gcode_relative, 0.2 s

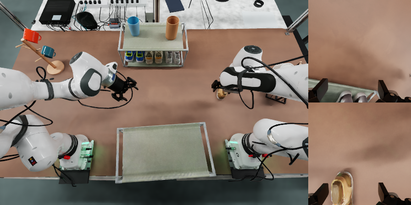R 326 -413 116, -12 -4 -99, 19 98 -7, 89. L 276 154 201, -6 -49 -87, 59 -72 37, 89. Camera -50 18 932, 35 1 -94, -1 -100 -1

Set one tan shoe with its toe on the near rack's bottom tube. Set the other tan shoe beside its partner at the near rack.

T1 G91 G1 X14.0 Y-26.4 Z-3.3 A1.1 B-3.0 C-1.3 S89.4
T2 G91 G1 X30.8 Y48.1 Z-10.9 A3.5 B-3.7 C-3.6 S89.4
